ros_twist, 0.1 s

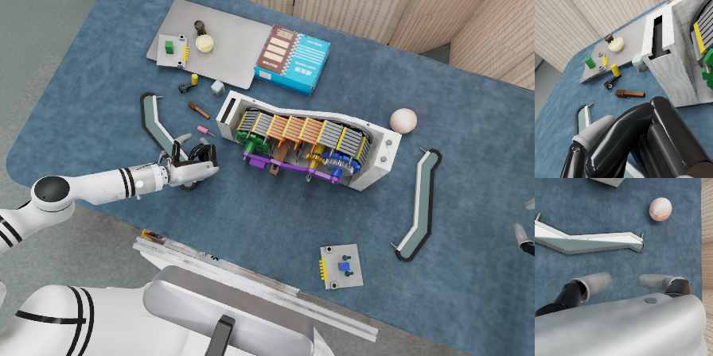R 349 -408 218, 43 40 -81, 88 -1 47, 29, tips 3 97 123, -8 124 146, -14 81 85, -30 80 74, -46 82 66. L 336 240 72, 81 41 -42, 13 -82 -56, 22, tips 7 98 120, 27 118 143, 22 86 74, 40 82 70, 57 84 62. Camera 138 -5 751, 24 8 -97, 33 -94 1

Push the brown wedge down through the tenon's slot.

right_twist: {linear: {x: 0.000, y: 0.000, z: 0.000}, angular: {x: 0.00, y: 0.00, z: 0.00}}
right_gripper: {position: 0.034}
right_thumb: {thumb_x: 0.000, thumb_y: 0.000, thumb_z: 0.000}
right_index: {index_x: 0.000, index_y: 0.000, index_z: 0.000}
right_middle: {middle_x: 0.000, middle_y: 0.000, middle_z: 0.000}
right_ring: {ring_x: 0.000, ring_y: 0.000, ring_z: 0.000}
right_little: {little_x: 0.000, little_y: 0.000, little_z: 0.000}
left_twist: {linear: {x: 0.040, y: 0.068, z: -0.003}, angular: {x: -0.44, y: 0.19, z: 0.49}}
left_gripper: {position: 0.029}
left_thumb: {thumb_x: 0.000, thumb_y: 0.000, thumb_z: 0.000}
left_index: {index_x: 0.000, index_y: 0.000, index_z: 0.000}
left_middle: {middle_x: 0.000, middle_y: 0.000, middle_z: 0.000}
left_ring: {ring_x: 0.000, ring_y: 0.000, ring_z: 0.000}
left_little: {little_x: 0.000, little_y: 0.000, little_z: 0.000}
